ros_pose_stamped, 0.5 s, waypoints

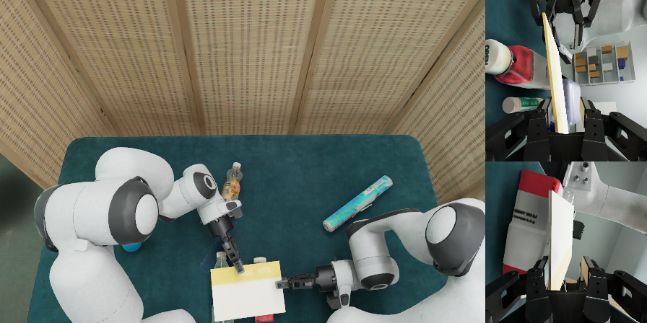R 185 -72 93, -15 98 -11, -29 6 96, 41. L 224 55 111, -84 -48 -26, -30 1 95, 34. Camera 38 29 1158, 46 3 -89, 5 -100 -1
right_pose: {position: {x: 0.1850, y: -0.0716, z: 0.0925}, orientation: {x: -0.158, y: 0.727, z: 0.667, w: 0.044}}
right_gripper: {position: 0.0405}
left_pose: {position: {x: 0.2245, y: 0.0545, z: 0.1112}, orientation: {x: 0.653, y: -0.450, z: -0.263, w: 0.549}}
left_gripper: {position: 0.0338}

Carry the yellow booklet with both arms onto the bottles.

right_pose: {position: {x: 0.1875, y: -0.0665, z: 0.0806}, orientation: {x: -0.161, y: 0.738, z: 0.654, w: 0.042}}
right_gripper: {position: 0.0804}
left_pose: {position: {x: 0.2233, y: 0.0550, z: 0.0870}, orientation: {x: 0.672, y: -0.462, z: -0.253, w: 0.521}}
left_gripper: {position: 0.0701}
